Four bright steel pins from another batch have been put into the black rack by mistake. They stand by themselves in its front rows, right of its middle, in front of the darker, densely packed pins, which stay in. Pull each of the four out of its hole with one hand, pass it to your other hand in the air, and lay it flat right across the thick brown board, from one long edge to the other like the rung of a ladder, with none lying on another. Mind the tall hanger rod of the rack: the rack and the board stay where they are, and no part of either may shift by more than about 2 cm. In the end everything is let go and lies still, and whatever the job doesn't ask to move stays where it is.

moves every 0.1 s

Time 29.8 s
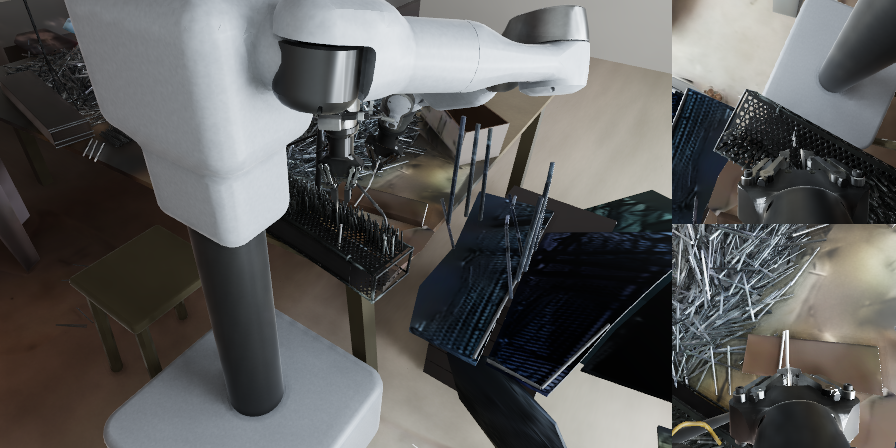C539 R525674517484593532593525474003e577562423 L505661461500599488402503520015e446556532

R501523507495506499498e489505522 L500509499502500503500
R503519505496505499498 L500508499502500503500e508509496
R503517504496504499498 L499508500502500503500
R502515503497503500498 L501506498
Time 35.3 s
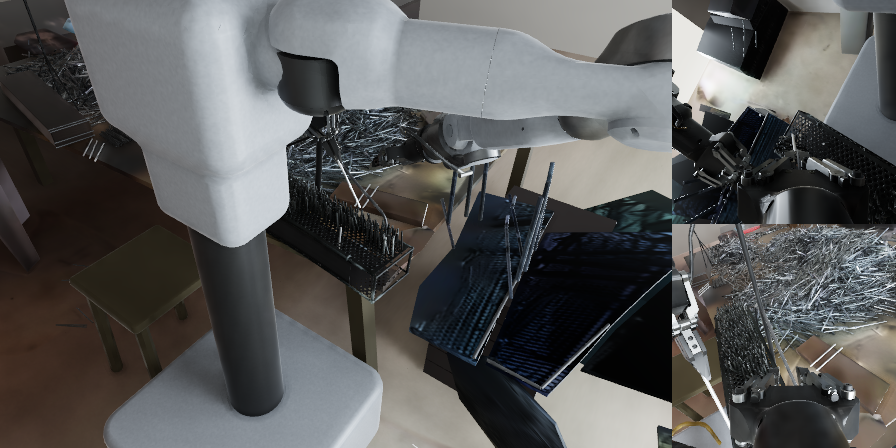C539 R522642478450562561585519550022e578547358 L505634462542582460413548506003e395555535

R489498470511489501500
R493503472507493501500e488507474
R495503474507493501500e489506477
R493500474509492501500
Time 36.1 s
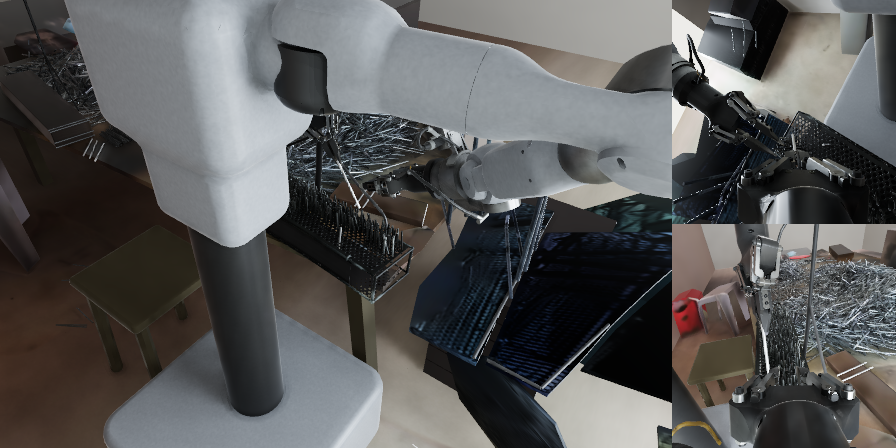C539 R516642460436548560571508570022e572549345 L505634462542581460413548506003e395555535

R498501487503497500500
R499501490503498500500
R499500492503498500500
R499501493
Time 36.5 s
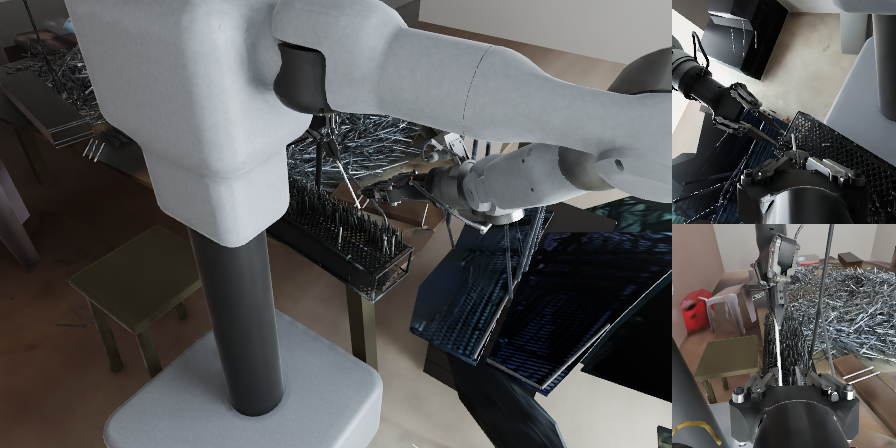C539 R515642456434546559568504573022e571549343 L505634462542581460413548506003e395555535

R499500494501499501500
R498499494502498501500
R499500494502498500500
R499500495
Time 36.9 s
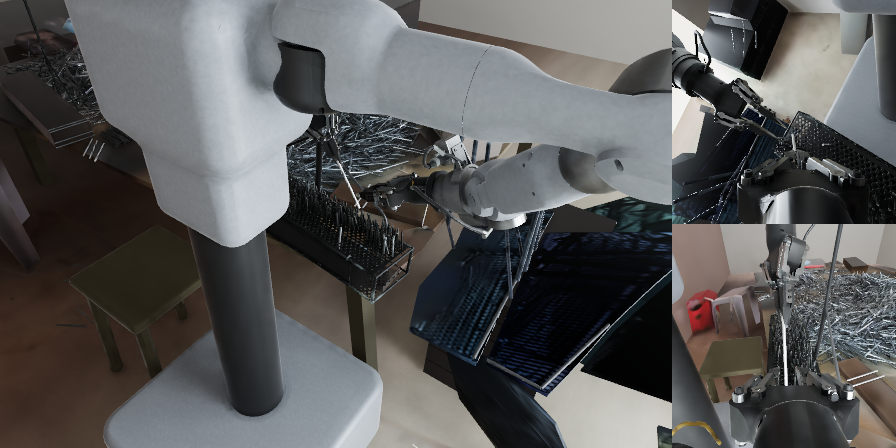C539 R514642454432544558566503575022e571549342 L505634462542581460413548506003e395555535

R501500497
hold
hold
hold
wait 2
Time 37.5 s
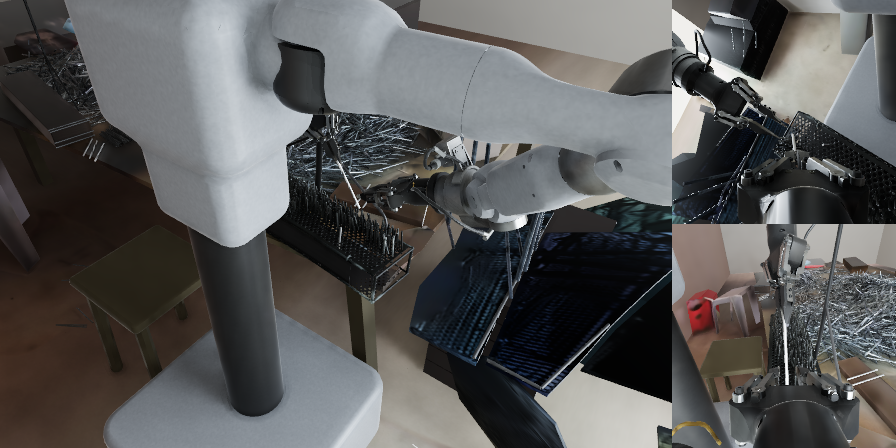C539 R514643454432544558566503575022e571549342 L505634462542581460413548506003e395555535

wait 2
R491498507
R483496514
R478495516
R481495515
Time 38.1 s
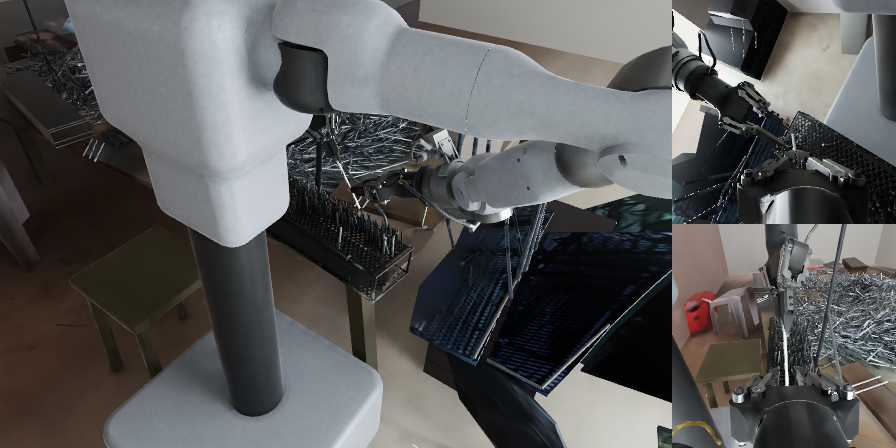C539 R509641458432544559567503575022e573549346 L505634462542581460413548506003e395555535

R488497508501499500478
R495499503501499500478
R499500501500500500488
hold
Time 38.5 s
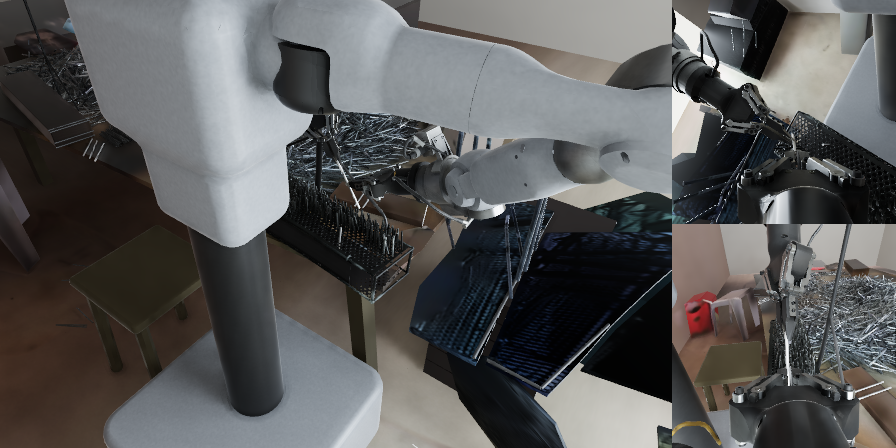C539 R507641460432544558566503575003e574550347 L505634462542582460413548506003e395555535

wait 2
L500500500500500500514
L500500500500500500513
L500500500500500500510
hold
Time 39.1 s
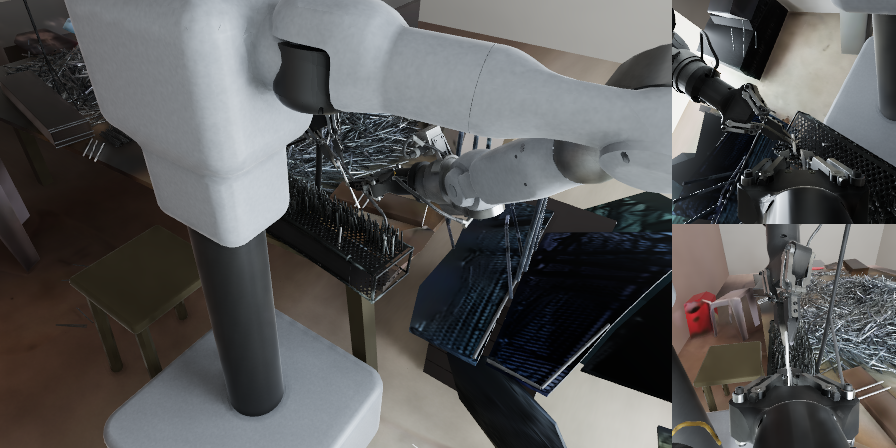C539 R507641460432544559566503575003e574550348 L505634462542582460413548506015e395555535

hold
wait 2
R508500512495505500498 L497495503
R516500525490510500498 L494490506
R511497520494507499498 L497491505
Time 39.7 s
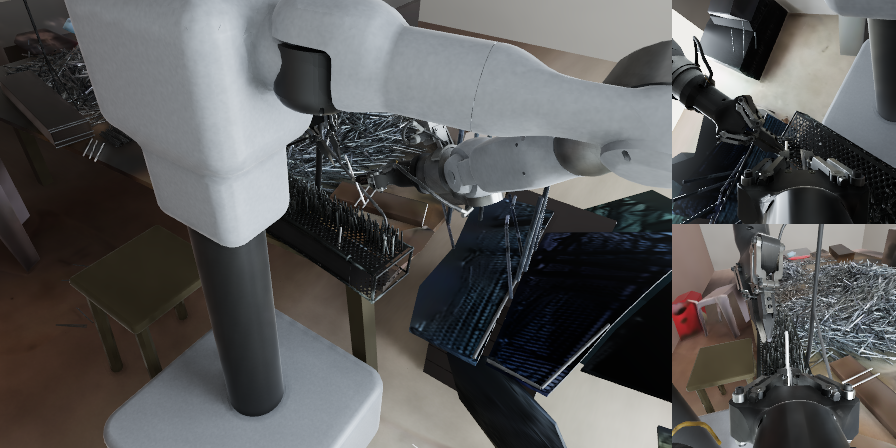C539 R511641466437549560572509568003e575549350 L503632463542582460412548506015e393554535

R510497519494507499498 L499499502503501503500
R516499526490511500498 L498506501504501506500
R511497521494507500498 L501504501503501503500
R511498520494507499498e504505508 L501508500503501503500
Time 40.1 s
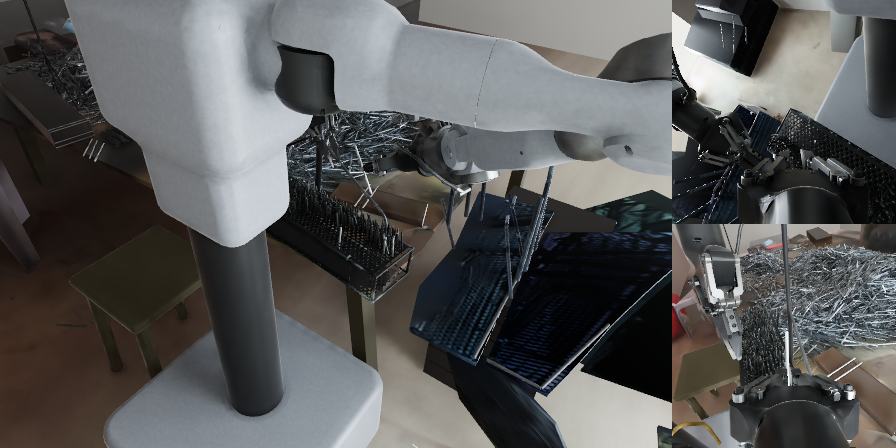C539 R516641474445557561580516557003e577549354 L502634463537585463410542509015e398553536

R517500526490511499498e506506513 L501514499505501506500
R510497520494507500498 L502510498504501504500
R510500519493507500498 L503510498503501504500
R518504526489512500498 L502515498504501506500
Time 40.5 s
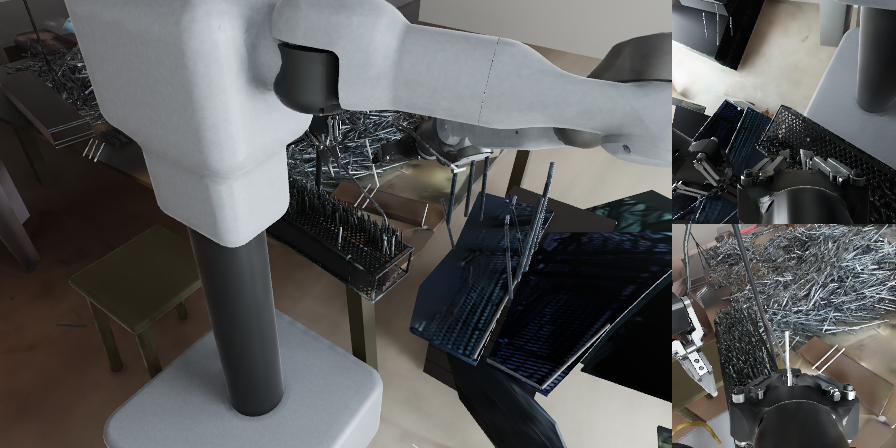C539 R521642483454565560587523543003e579551360 L502639462530590467407535512015e407553537

R512500521494507499498 L502510499503501504500
R511504519494507499498 L502510499504501504500
R516509525489512499498 L502515499505500505500
R516510531488513499498 L503517496505501506500e532505499
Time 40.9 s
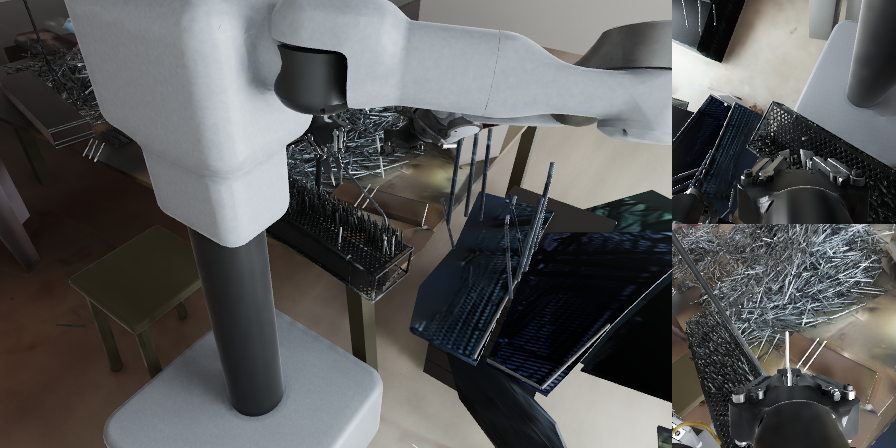C539 R526644492463573557593527526003e583551372 L503644462523593473405528514015e417554538

R515513530488513499498 L502518497505501507500
R514519528488513499498 L503518496505501507500
R512522528488513499498 L502518497505501507500
R508514516493508499498 L502511498503501504500
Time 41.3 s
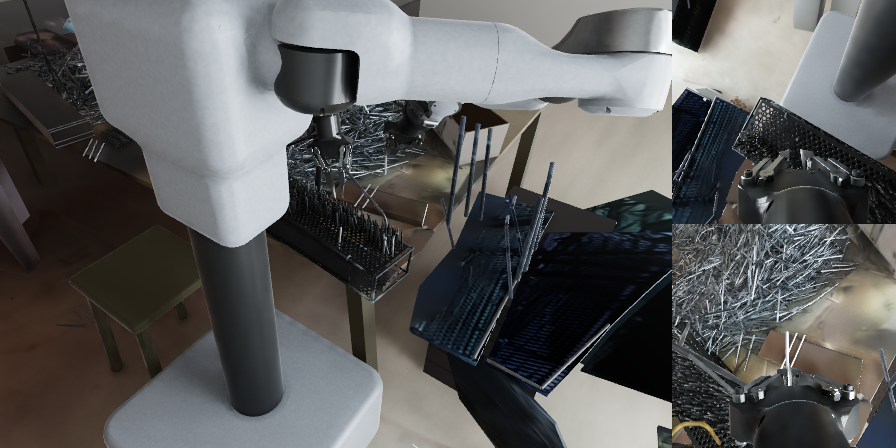C539 R531651503473583549596529504003e584553390 L503651460514597479403518517015e430555536

R506516515494507499498 L502511499503501504500
R507526517491511500498 L501514499504501505500
R503521515493508500498e497497536 L502511498503501504500
R505523513493507499498e495496534 L501510498503500504500
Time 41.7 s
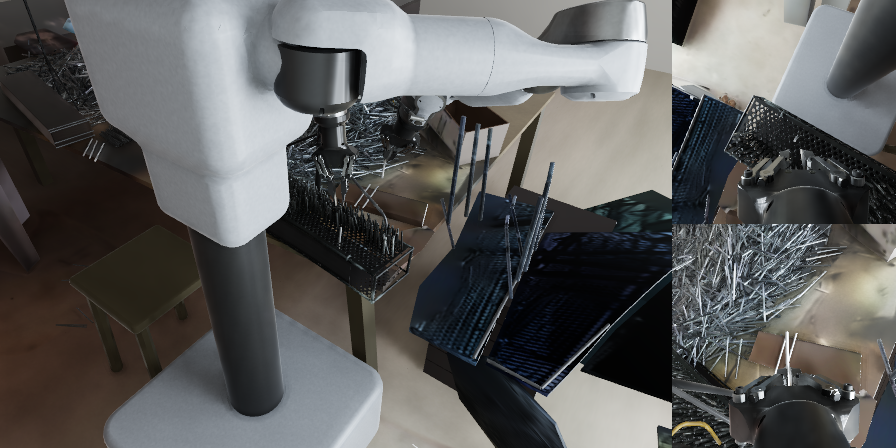C539 R531659509478588543595529490003e583555403 L504655460508598483402511519015e438556535

R506529514491509499498 L502512498503500505500
R503530514492509499498 L501512497503501504500
R502531512493509499498 L502512499503500504500
R500531512493508500498 L501511498503500504500
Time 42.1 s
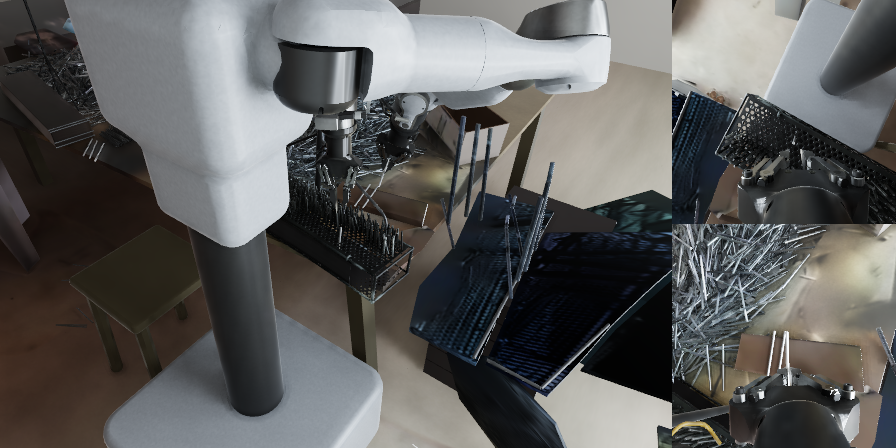C539 R531671514484592534593526475003e580558416 L504660459502599487402504520015e445557532

R500530510493507500498e488510529 L502510498503500504500
R503523508495506499498e490506523 L501508499502501503500
R503519506496505499498 L501507499502501503500
R502517505497505499498 L500506499502500503500
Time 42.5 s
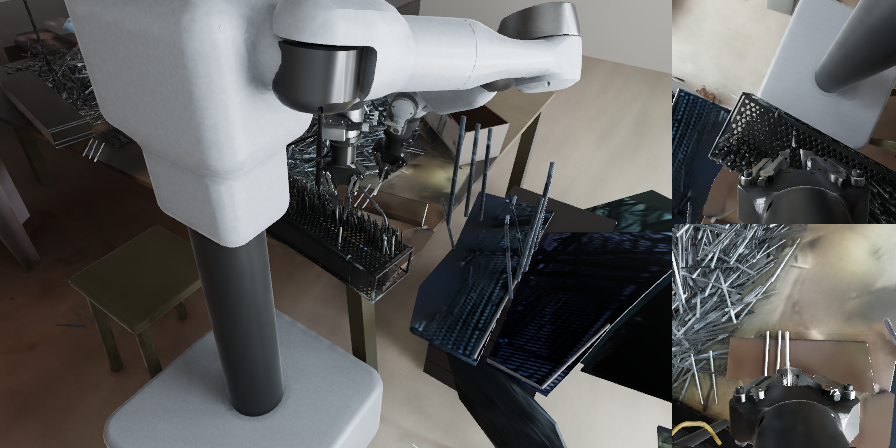C539 R531680517487595529591523466003e576562425 L504663458497600491402499520015e451558530

R501515504497504499498 L501505499
R501512503498503500498 L501504500501500501500e503507498
R502509502 L501504500
R502508502498502500498e496497509 L501503498501500501500
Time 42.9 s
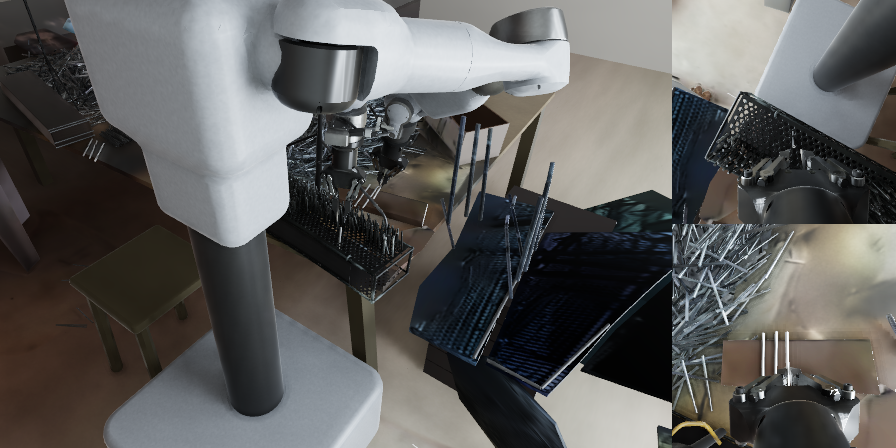C539 R530684517488596526590522463003e574564429 L504665458495600492402497520015e452560529

R500507502e495495512 L501502499
R502505504499502499498 L501502499501501501500
R503506502 L501502500
R501506502499502500498 L501502500
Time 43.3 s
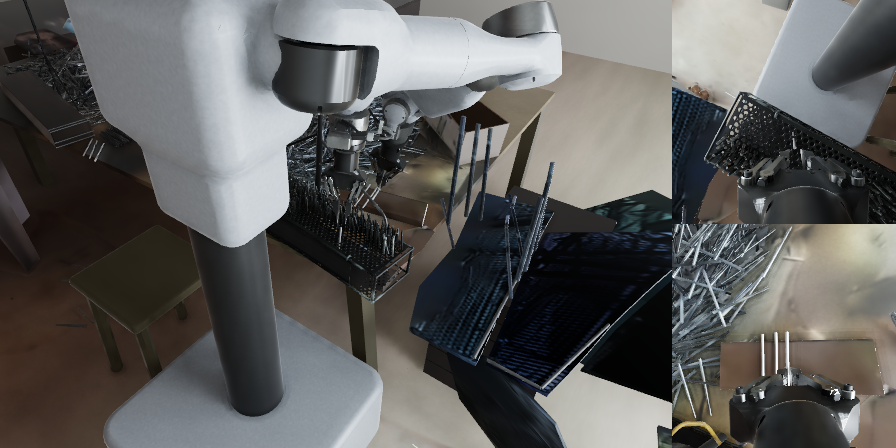C539 R530686519488596525589521460003e572563432 L505665458494600493402496521015e454560528

R501505500
R502502501
R502501501
hold
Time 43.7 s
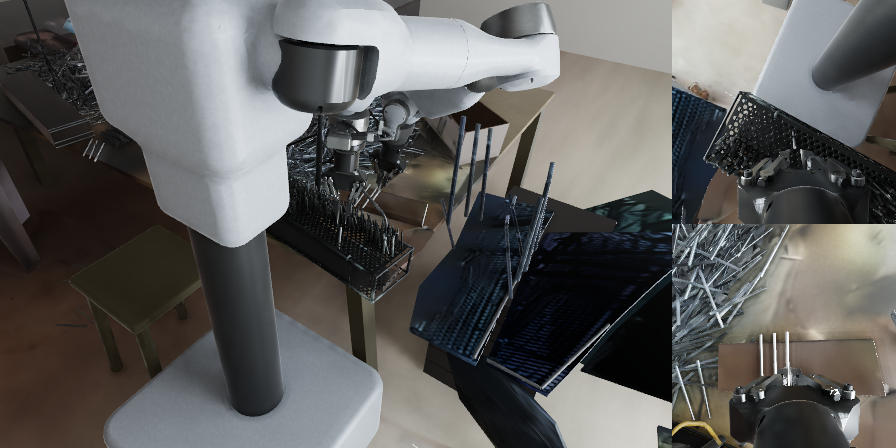C539 R530687519489596524589521460003e572564433 L505666458494600493402496521015e454561528

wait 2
R500507500 L499508499
R500514500500499500498 L499515499500500501500
R501517499 L498518498
R502516499500499500498 L499516499
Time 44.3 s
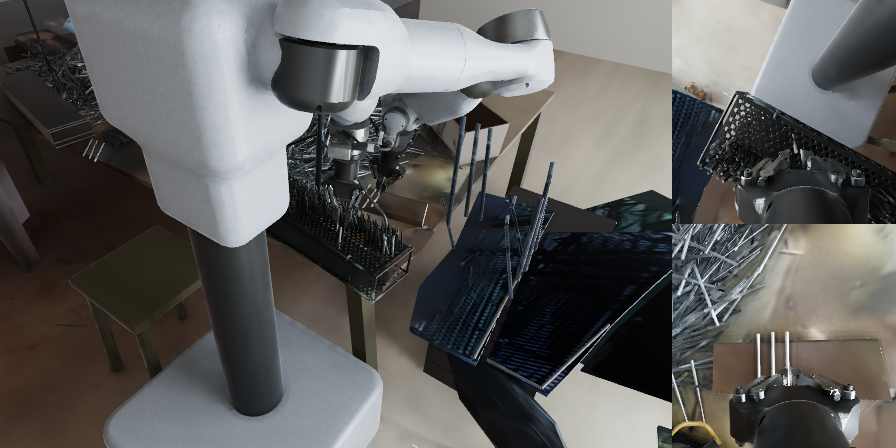C539 R530692519488596525589521461003e571567434 L504671457494600493402495521015e455563527

R501509499500499500514 L498509499500500500485
R501503499500499500514 L500503499500500500485e497508500
R501500500500500500511 L501500500500500500492e497507500
hold
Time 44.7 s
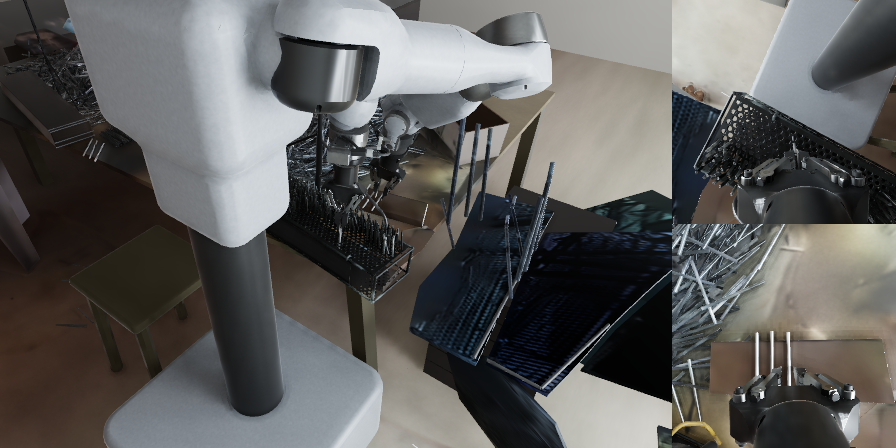C539 R530693519487596524590522461016e571567433 L504673457493600493402495521003e455566527

hold
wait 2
R504482495501498499507 L501484502
R506464490503497500507 L503468503
R505449488508493501500 L505455504
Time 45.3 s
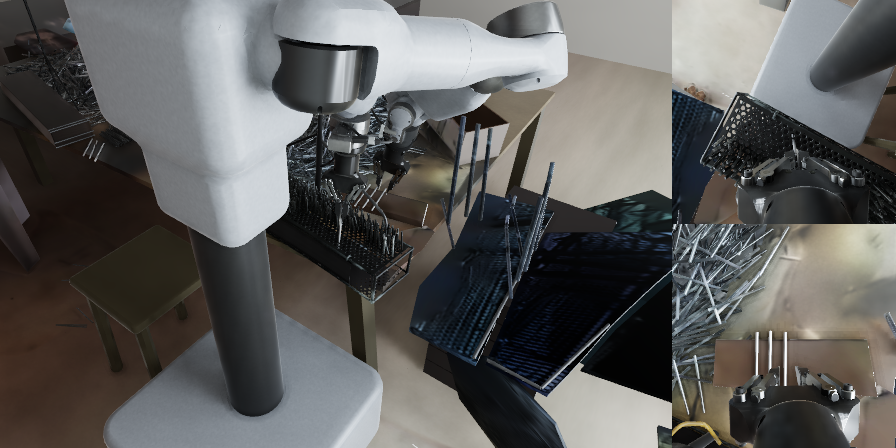C539 R533684517488595528591522465022e574561428 L504665458493599493402494521003e454561528

R501445484511488501500 L505451504
R499443482512486501500 L505449505
R498444482512486501500 L505450505
R497454481511488501500 L505464504498499495497e485467507
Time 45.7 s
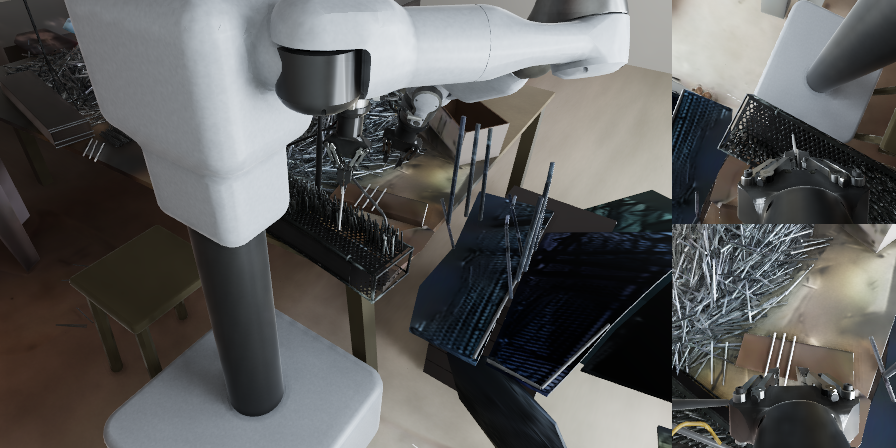C539 R534662510481589541596526487022e582550409 L506646459494599492402496521003e451551530

R496463480510489501500 L503477504495499490497e471476512
R495472482508490502500 L498486506495499491497
R494475480510490502500 L496490503493499491497
R493476475512488501500 L498491501491499488497
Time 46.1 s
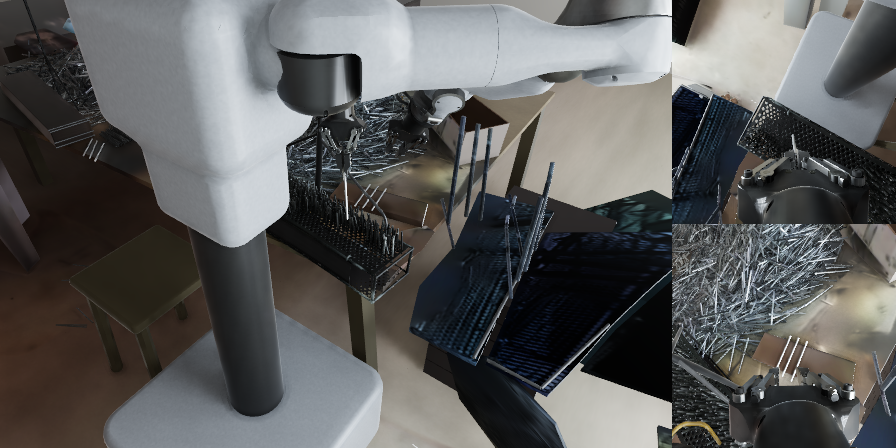C539 R533650503473582550596528507022e584546392 L506640461509598483402512519003e437547535

R493484479507492501500e500490470 L497495500494499492497
R491486479508492501500e498492471 L496495500494499492497e465503506
R489484473512488501500 L498493500491499488497e452506505
R493492477507492501500 L495496502494498493497
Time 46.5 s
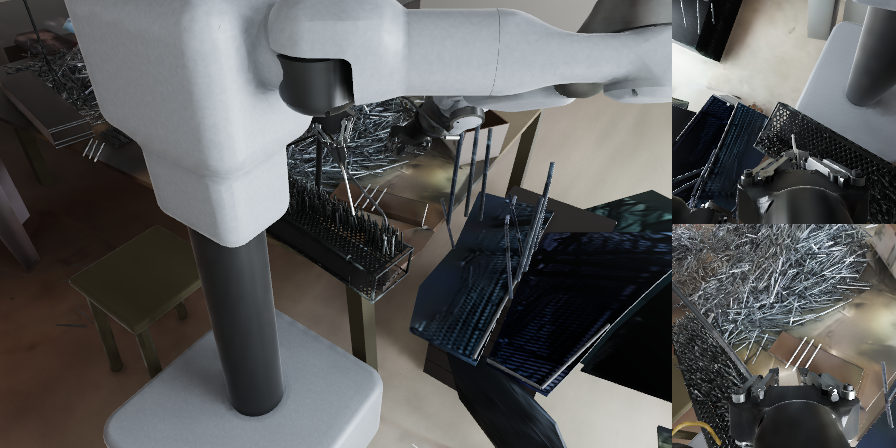C539 R531645493465575556594526523022e583544376 L506637461522594473405527515003e420550538

R491493479507492501500 L495496500494499493497
R488490473511488501500 L498493500492499488497
R492496476507493501500 L497496502494498492497
R490497478507493501500 L496496500494499493497
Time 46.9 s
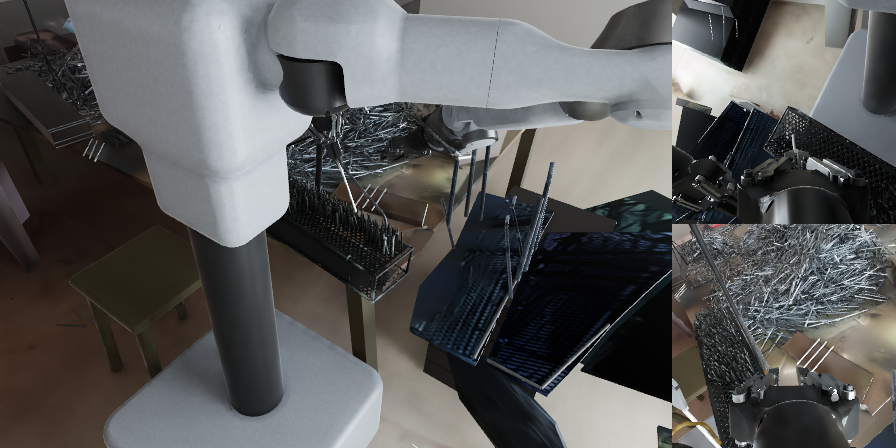C539 R527642485457568560589523539022e581545364 L505635462534587465409540510004e405553537

R486496471511488501500 L498493501492499489497
R490500474507492501500 L497496502494498492497
R490501475507493501500e490508474 L497500500497499498497
R485499471510489501500e487509472 L499500498
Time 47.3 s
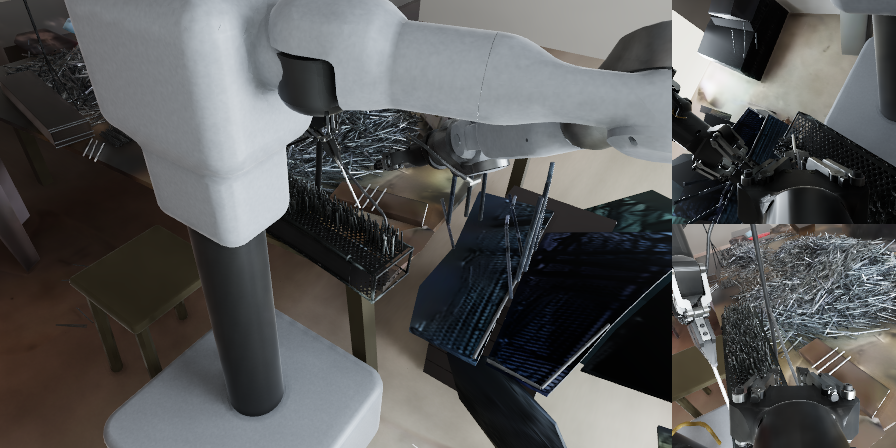C539 R522641474448559561582516554022e577547353 L505633462542581460413548506004e395555535

R490503474507492502500
R492501477507493501500
R491501474508492500500
R491503475507493501500
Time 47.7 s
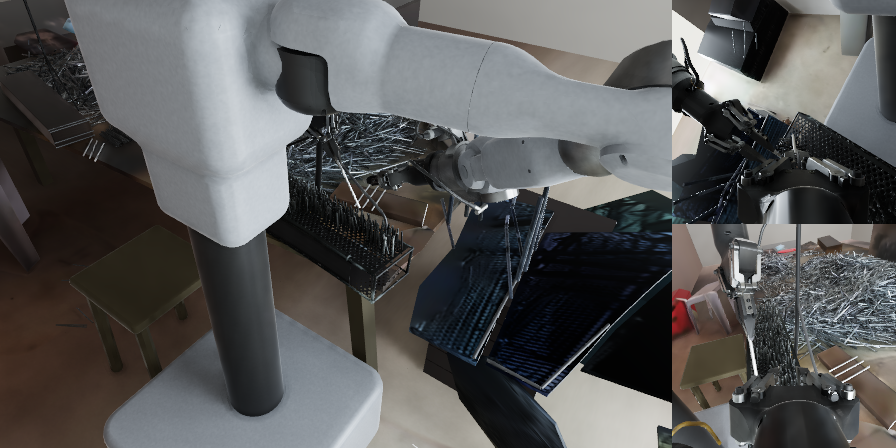C539 R518642464439551561575510566022e573548346 L505634462542581460413548506004e395555535

R496502486504496501500
R497502488503496500500
R496501487504495500500
R496502487503497501500
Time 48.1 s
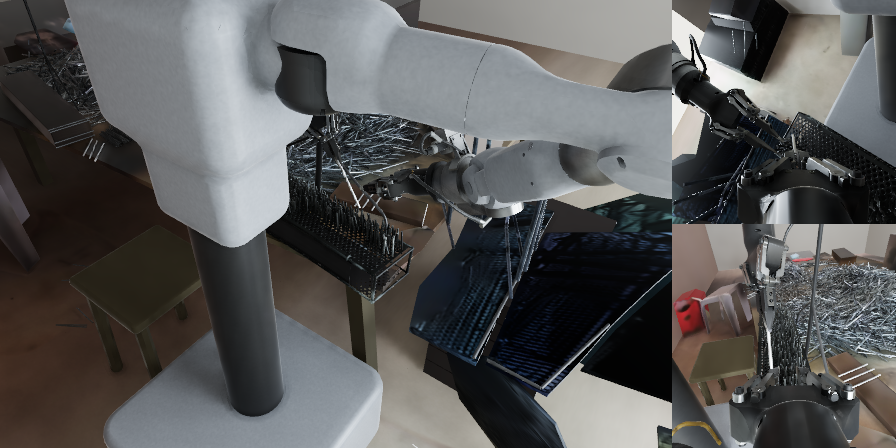C539 R516642459435547560570506571022e572549344 L505633462542581460413548506004e395555535

R497502489502498501500
R497501491502497500500
R498501493502498500500
R498501493502498500500
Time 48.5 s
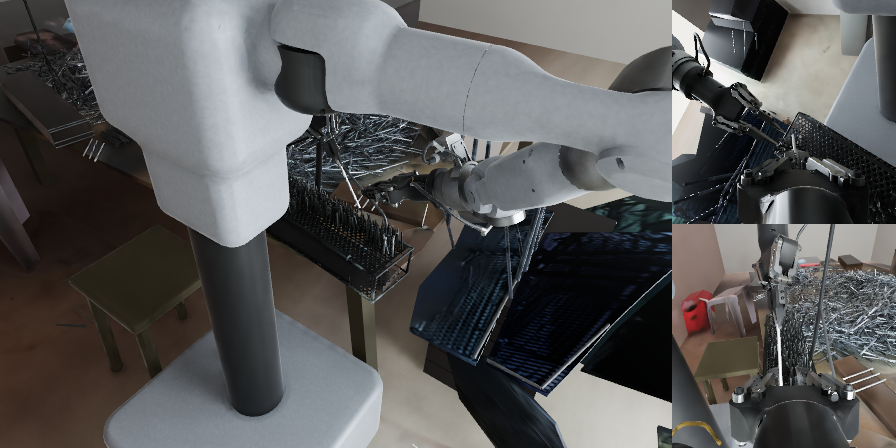C539 R515642456433545559568504574022e571549343 L505633462542581460413548506004e395555535

R498501492
R498500493501498500500
R498500495
R499501497
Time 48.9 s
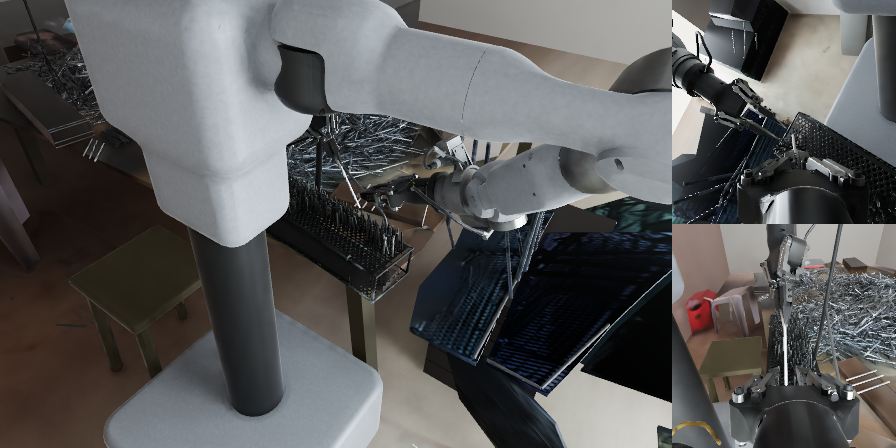C539 R514643454432544558566503575022e571549342 L505633462542581460413548506004e395555535

hold
hold
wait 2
R492498506
R483496513
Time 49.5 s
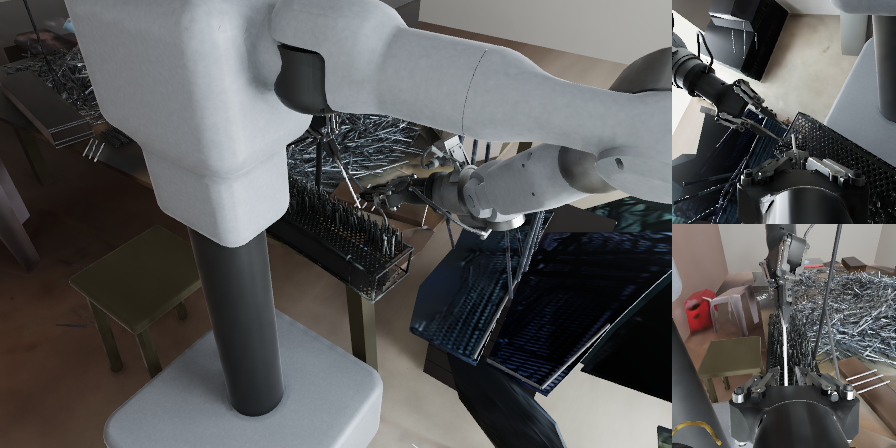C539 R513643455432545559567503575022e571549343 L505633462542581460413548506004e395555535

R479495515
R480495514
R488497508501499501478
R494498503501499501478
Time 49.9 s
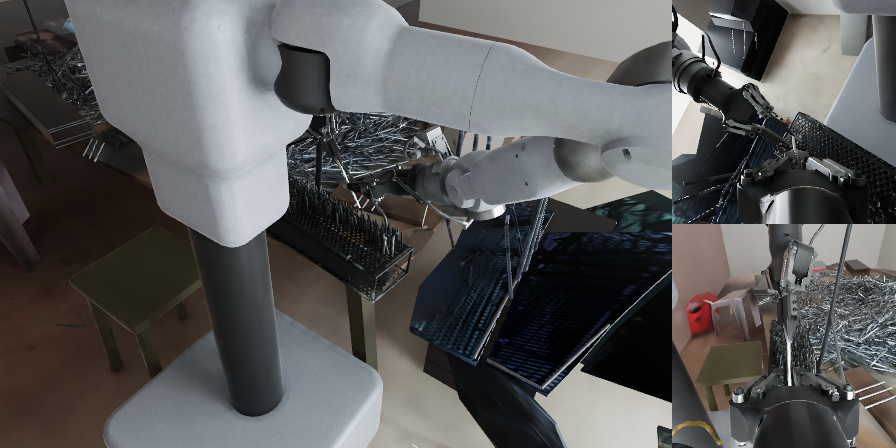C539 R507641460431543558566503575008e574549348 L505633462542581459413548506004e395555535

R500500501500500500488
hold
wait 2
L500500501501500500514
L500500501501500500513
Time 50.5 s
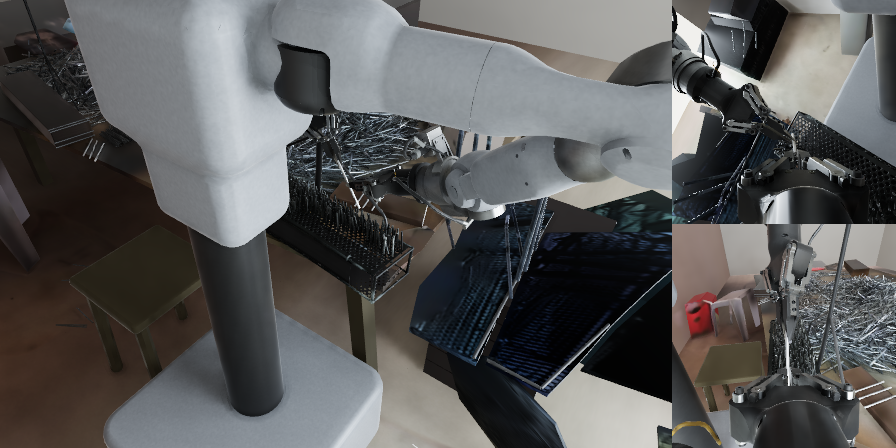C539 R507641460432544558566503575003e574549348 L505634462542581460413548506009e395555535

L500500500500500500510
hold
hold
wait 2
R509500512495505500498 L496493503
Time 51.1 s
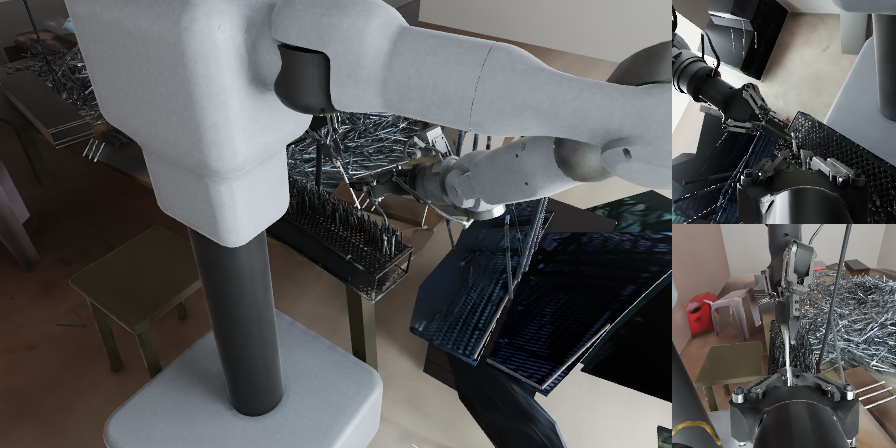C539 R508642460432545559567504574003e574549348 L504633462542581460412548506015e394555535

R519499524490511500498 L492486506
R513496519494507499498 L495488506
R512497518494507499498 L494486507
R518499525490511500498 L490481510
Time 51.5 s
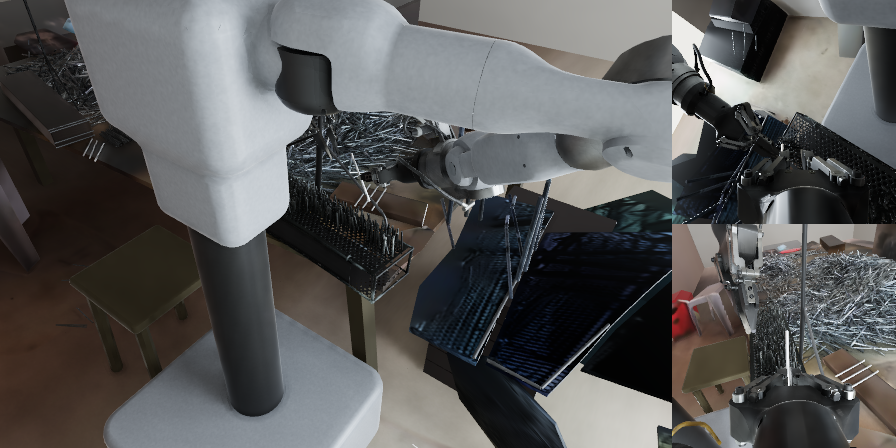C539 R514642469441553561577513563003e575549351 L501628465541581459412548506015e390552534

R513496520494507499498 L494485509
R513497520494507499498e503504506 L495486507
R519499525490511500498e505505511 L492485507
R513498519494507500498 L496488507
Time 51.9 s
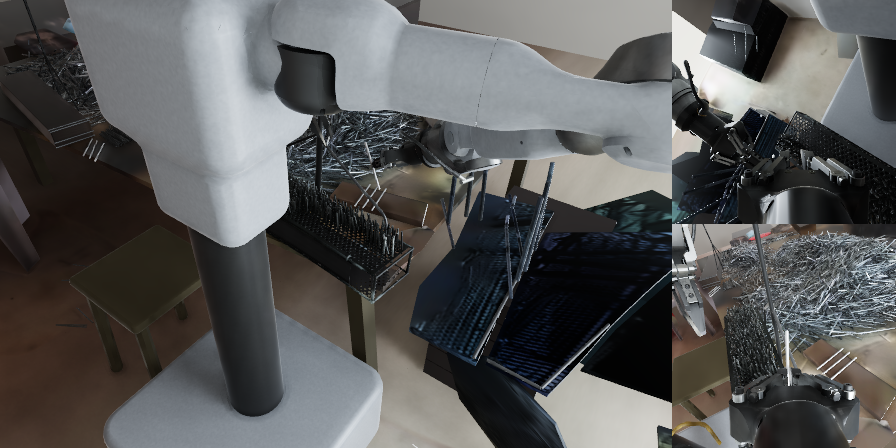C539 R521641477449560561584519551003e578549355 L499622467542581460412548506015e384549532

R514501519493508499498 L499495503
R520504525489512499498
R513499519494507499498
R513503518494508499498
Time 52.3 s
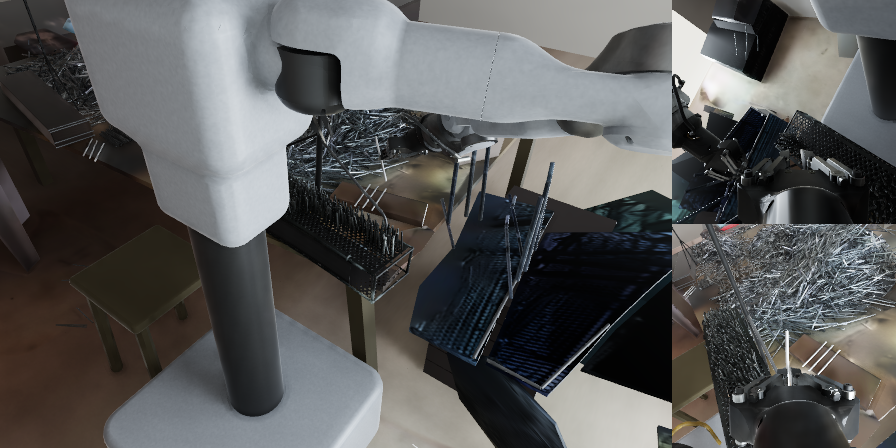C539 R526642485457568559590524537003e580549363 L498621468542581460413548506015e383549532

R518509524489512500498
R518510529488512499498
R519513529488513498498
R516518527488513499498
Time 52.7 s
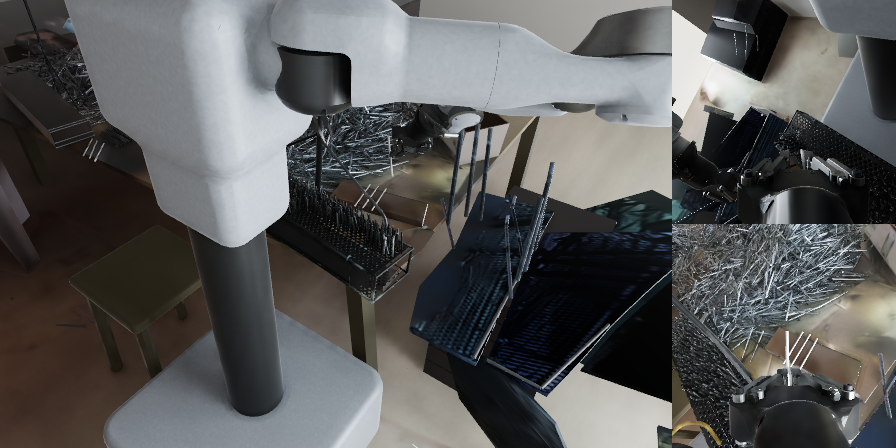C539 R533647496468579553595528515003e584550377 L498621468542581460413548506015e383549532

R514521527488513499498
R509515515493508499498
R506516514494507499498
R508526516490511500498
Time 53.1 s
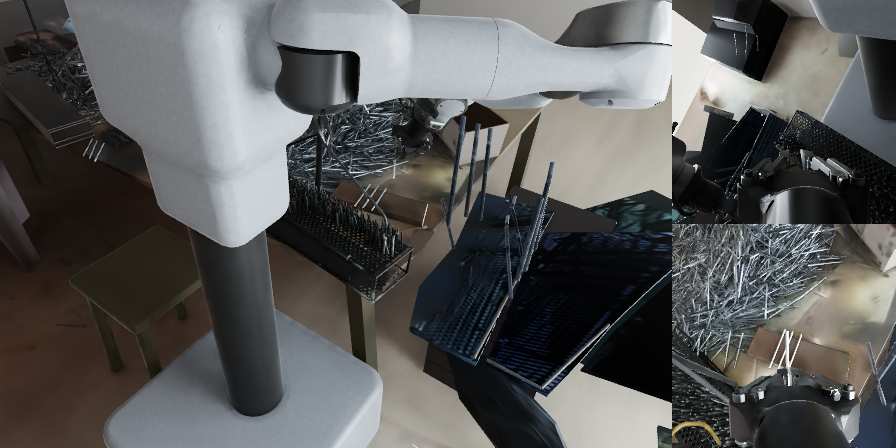C539 R536655503476585546596528498003e584552392 L498621468542581460413548506015e383549532

R505521515493507500498
R506523513493507499498e497497533
R505530513491510499498e494499541
R504529514492509499498
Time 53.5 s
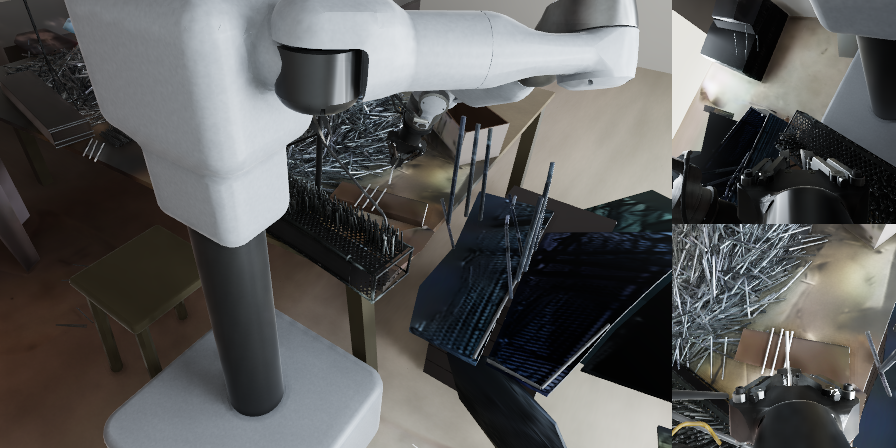C539 R536665509481590538595527483003e583553407 L498621468542581460413548506015e383549532

R505531512493508499498
R502533510493508499498
R501530509493508500498
R502523507495506500498e491505524
